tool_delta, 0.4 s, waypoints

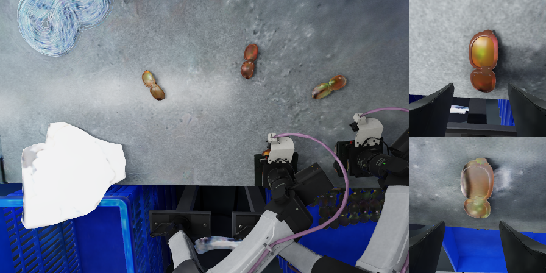R 385 701 -198, -1 100 -1, 99 1 13, 67. L 154 699 -222, -2 97 24, 100 0 7, 67. Camera 761, -7 98 -17, 100 7 0

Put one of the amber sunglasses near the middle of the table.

R500500500500500500499 L488502549501500499500
